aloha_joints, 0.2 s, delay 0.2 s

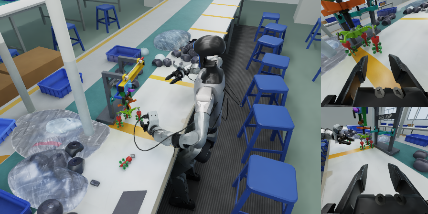R joints 8 -70 16 6 63 -27 51, 254 -209 129, 60 78 -19, 79 -61 -1, 44. L joints -1 64 -21 -5 -38 -14 -25, 291 145 81, 67 -69 -27, -74 -65 -19, 44. Camera -34 966 893, 22 -75 -63, -96 -28 0
[-0.015, 1.123, -0.372, -0.089, -0.656, -0.252, -0.428, 0.53, 0.137, -1.217, 0.282, 0.099, 1.108, -0.466, 0.897, 0.53]

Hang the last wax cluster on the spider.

[-0.113, 1.516, -0.337, -0.135, -0.600, -0.041, -0.691, 0.53, 0.137, -1.217, 0.282, 0.099, 1.108, -0.466, 0.897, 0.54]
